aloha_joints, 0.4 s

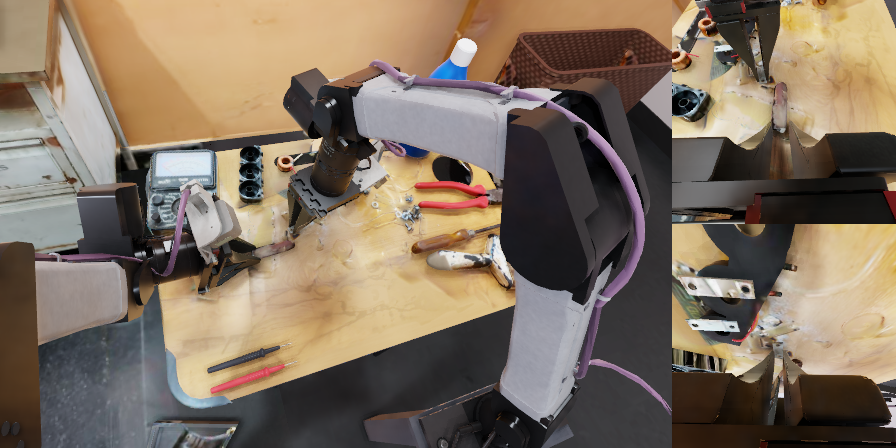R joints 19 123 89 -57 -6 91, 359 -46 12, -4 11 -99, -95 -31 1, 9. L joints -7 111 42 20 69 47, 322 39 18, 11 -96 -27, -99 -12 0, 19. Camera 92 72 554, 40 -28 -87, -30 -94 16
[-0.129, 1.936, 0.732, 0.346, 1.210, 0.823, 0.21, 0.340, 2.138, 1.559, -0.993, -0.111, 1.593, 0.11]

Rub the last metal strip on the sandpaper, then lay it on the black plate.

[-0.137, 1.939, 0.733, 0.346, 1.192, 0.818, 0.09, 0.376, 2.059, 1.643, -1.125, -0.051, 1.616, 0.00]
